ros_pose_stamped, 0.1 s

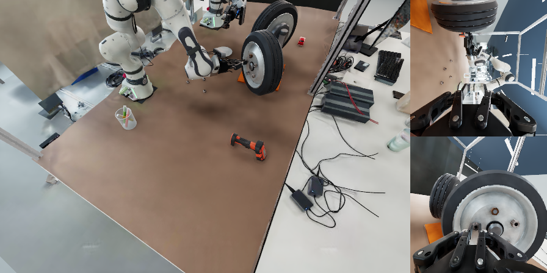R 552 -171 197, 69 72 -1, 69 -66 29, 20. L 283 76 262, 3 -100 0, 0 0 100, 46. Camera 853 -1130 863, -29 48 -83, 87 50 -2
right_pose: {position: {x: 0.5519, y: -0.1710, z: 0.1969}, orientation: {x: -0.604, y: -0.372, z: -0.681, w: 0.178}}
right_gripper: {position: 0.0197}
left_pose: {position: {x: 0.2834, y: 0.0758, z: 0.2622}, orientation: {x: 0.707, y: 0.014, z: 0.011, w: 0.707}}
left_gripper: {position: 0.0462}

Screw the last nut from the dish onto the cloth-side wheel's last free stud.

right_pose: {position: {x: 0.5544, y: -0.1680, z: 0.1958}, orientation: {x: -0.601, y: -0.373, z: -0.681, w: 0.189}}
right_gripper: {position: 0.0002}
left_pose: {position: {x: 0.2835, y: 0.0759, z: 0.2624}, orientation: {x: 0.706, y: 0.014, z: 0.010, w: 0.708}}
left_gripper: {position: 0.0463}
